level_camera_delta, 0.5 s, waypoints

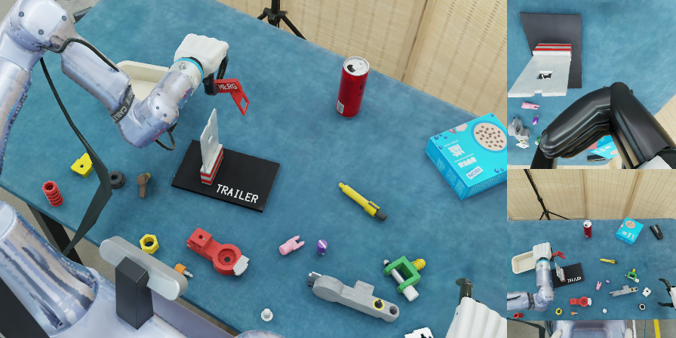R 298 956 351, -39 67 63, 51 -41 75, 106, tips -32 66 137, -40 157 139, -31 76 72, -48 78 65, -63 79 55. L -71 934 808, 36 93 -2, 27 -9 96, 9, tips 7 97 106, 30 107 135, 28 79 84, 44 75 72, 59 76 62. Camera 1135, 0 83 55, 100 0 0

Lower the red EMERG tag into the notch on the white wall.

L468495441503503541491t500500500i500500500
